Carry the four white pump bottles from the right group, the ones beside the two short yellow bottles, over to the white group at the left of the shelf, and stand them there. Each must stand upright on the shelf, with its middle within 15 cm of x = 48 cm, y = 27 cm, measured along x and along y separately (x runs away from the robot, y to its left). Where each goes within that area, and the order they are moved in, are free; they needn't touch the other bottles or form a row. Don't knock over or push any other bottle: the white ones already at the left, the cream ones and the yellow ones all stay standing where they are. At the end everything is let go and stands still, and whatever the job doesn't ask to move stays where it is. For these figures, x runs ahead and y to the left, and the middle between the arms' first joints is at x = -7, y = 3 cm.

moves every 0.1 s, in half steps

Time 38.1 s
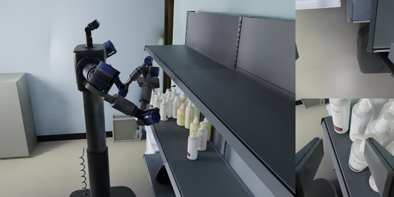C520 R507657735513568572598500482040e492664615 L502693815499600499510499401089e446678815

R544490383500494500500
R552494386500494498500
R557496389502494498500
R559498389502494500500e507514416
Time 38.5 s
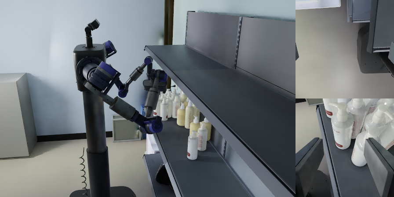C520 R517656711509567574599500488040e497667596 L502693815499600499510499401089e446678815

R562500387500494502500e505510420
R561498391500494502500
R561500391500494500500
R563500389500494500500
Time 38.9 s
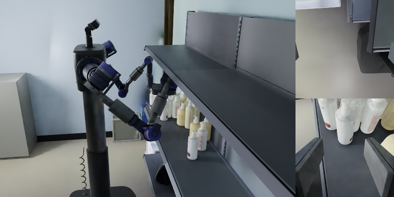C520 R529655687505566575600500494040e498667578 L502693815499600499510499401089e446678815

R563502393500494500500
R565504392498496500500
R565504392498494500500e502488440
R567504394498494500500e503486448
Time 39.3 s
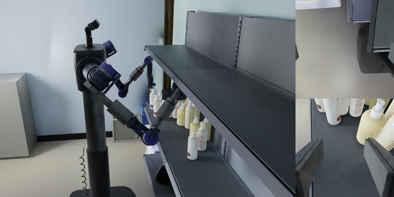C520 R543656664501567574600499499040e499665563 L502693815499600499510499401089e446678815

R568504396500496502500
R568506398500494502500
R568508398498494502500
R570510398498494500500
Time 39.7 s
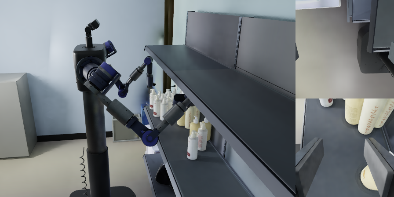C520 R557658642497568573600500505040e502659552 L502693815499600499510499401089e446678815

R570510398498494500500
R570512400498494502500
R572514401498494502500e524464483
R567516408498496502500e526466489
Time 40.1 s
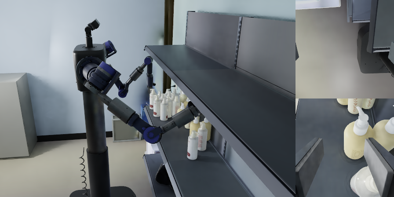C520 R572661621492569572599500510040e507651546 L502693815499600499510499401089e446678815

R562516417498496502500
R553514433500496500500
R543512447500496500500
R529508464
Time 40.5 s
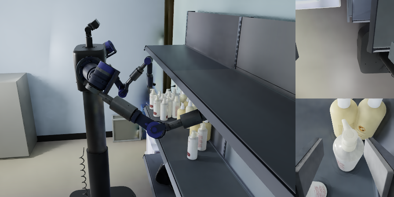C520 R583663607490569572599500513040e512644544 L502693815499600499510499401089e446678815

R519502476
R510502489
R503500496
hold
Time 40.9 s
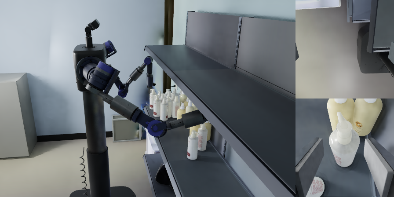C520 R585663605490569572599500513040e513643544 L502693815499600499510499401089e446678815

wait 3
R499510510
R497522520
R495536534
R494546546
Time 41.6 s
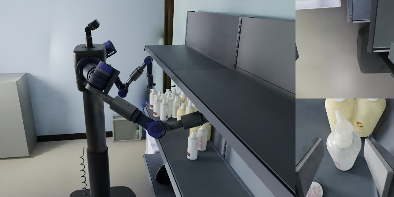C520 R584669610490569572599500513040e511645546 L502693815499600499510499401089e446678815

R494542544
R495536536
R495526525
R496518518
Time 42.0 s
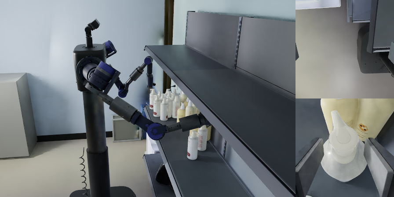C520 R583676617490569571599500514040e510649549 L502693815499600499510499401089e446678815

R499508510
hold
hold
hold
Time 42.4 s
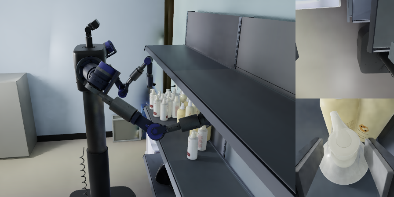C520 R583677617490569571599500514040e510650549 L502693815499600499510499401089e446678815

R500500500500500500460
R500500500500500500460
R500500500500500500474
R500500500500500500474
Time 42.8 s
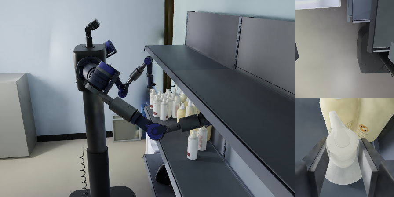C520 R583677617490569571599500514025e510650549 L502693815499600499510499401089e446678815

R500500500500500500475
hold
R500486500
R498472500
R481468504
R465468507
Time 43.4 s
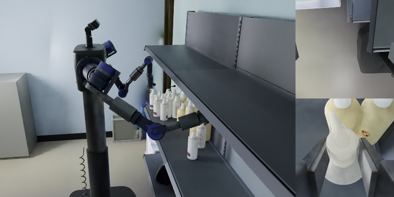C520 R580672619490570571599501513025e509651549 L502693815499600499510499401089e446678815

R435480517
R411492528
R401500549500496500490
R398504565
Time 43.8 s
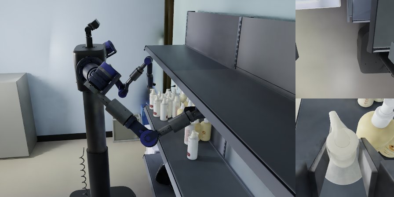C520 R562670626489570571599501514025e500658547 L502693815499600499510499401089e446678815

R410502583
R421502594e475542553
R432500604e483538568
R435502610
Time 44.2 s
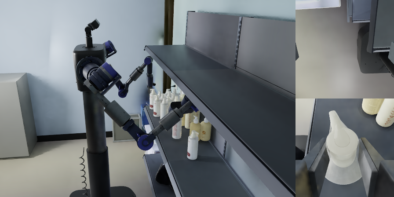C520 R545670647489570570599501514025e494667557 L502693815499600499510499401089e446678815

R441500611500496500490
R445498612
R445498612
R446498614
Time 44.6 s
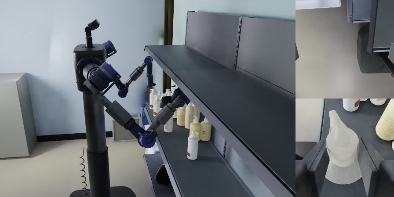C520 R534670671488571570599501516025e493671572 L502693815499600499510499401089e446678815

R446498614
R446498614e484510591
R444498614e481508592
R442498613
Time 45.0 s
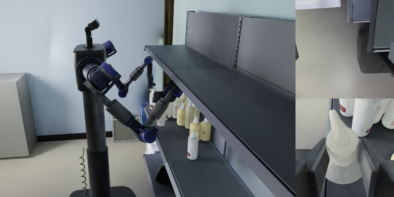C520 R522671695488571570599501516025e490672590 L502693815499600499510499401089e446678815

R441498611
R439498609
R437498609
R433498606
